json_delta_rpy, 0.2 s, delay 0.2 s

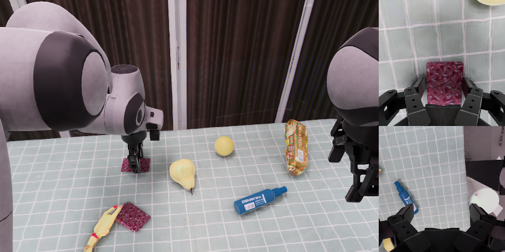R 324 -248 294, -1 2 -100, -100 3 1, 85. L 620 188 16, -1 0 -100, -100 -1 1, 57. Camera -32 27 718, 76 0 -65, 0 -100 0

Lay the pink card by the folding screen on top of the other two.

{"left": {"position": {"x": 0.4, "y": -0.4, "z": -0.1}, "rotation": {"roll": 0.1, "pitch": -0.1, "yaw": 0.0}, "grip": 0.77}}
